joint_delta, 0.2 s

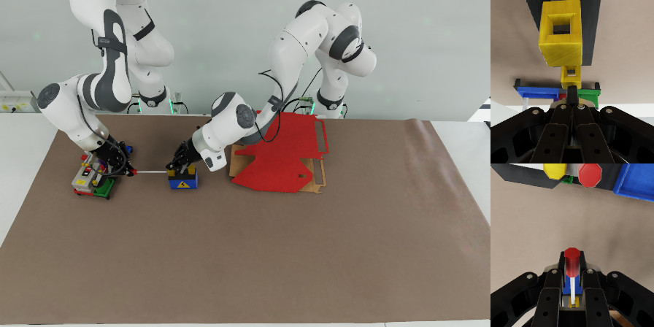R joints -12 -3 6 -134 23 126 70, 490 -392 84, -1 31 -95, -100 0 1, 17. L joints -42 36 -14 -87 -44 148 -102, 487 -256 107, -3 -70 -71, 100 -5 1, 0. Camera 1059 -56 891, -60 5 -80, 3 100 4

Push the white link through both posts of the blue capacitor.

R507494507494504505510483 L506506493491487510517500
